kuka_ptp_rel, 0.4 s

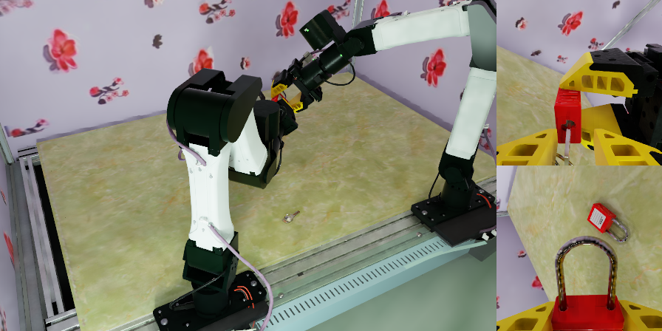R joints 34 90 69 -25 -14 76, 344 -38 189, 44 56 -70, -43 -55 -71, 38. L joints -51 92 26 67 -12 -43, 296 2 195, 78 -62 2, -46 -56 69, 24. Camera -492 481 693, 72 -37 -58, -46 -89 0

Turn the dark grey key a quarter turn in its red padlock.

R: GRIP(0.0)
L: PTP_REL {A1 -0.20, A2 -0.11, A3 -0.03, A4 -0.20, A5 -0.36, A6 -0.04}
L: GRIP(0.0)
